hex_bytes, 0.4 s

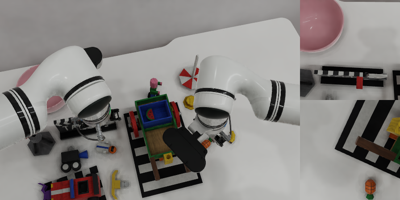R 149 711 278, 17 97 18, -67 -2 74, 27. L -112 659 284, -7 96 25, 97 0 26, 11. Camera 804, 0 89 46, 100 0 0

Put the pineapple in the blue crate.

8648038EC8257ED7F5663800800800800800800CFA
